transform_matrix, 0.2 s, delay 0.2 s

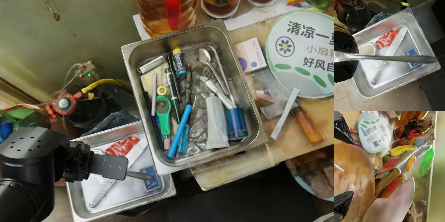R 267 -438 278, 75 32 -58, 39 -92 -2, 92. L 308 457 -68, 3 -4 -100, -91 40 -4, 13. Camera 167 290 757, 27 -8 -96, -24 -97 1
right matrix: 0.542 0.385 0.747 0.267 0.210 -0.923 0.324 -0.438 0.814 -0.018 -0.581 0.278; gripper: 0.092
left matrix: -0.406 -0.913 0.030 0.308 -0.914 0.405 -0.035 0.457 0.020 -0.041 -0.999 -0.068; gripper: 0.013

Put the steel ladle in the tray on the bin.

left matrix: 0.151 -0.988 0.006 0.297 -0.988 -0.151 -0.026 0.455 0.027 -0.002 -1.000 -0.182; gripper: 0.000
